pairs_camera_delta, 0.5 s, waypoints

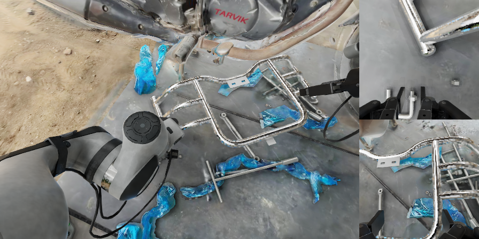R 408 -90 589, -32 1 95, 93 -20 32, 89. L -73 133 679, -1 34 94, 100 9 -2, 28. Camera 697, 0 -47 -88

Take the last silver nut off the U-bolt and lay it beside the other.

R: position x=+0 y=+0 z=+0 rotation rx=+0.0 ry=+0.0 rz=+0.1 grip=+1 | L: position x=-7 y=+12 z=-5 rotation rx=-2.3 ry=+1.2 rz=+0.0 grip=+1
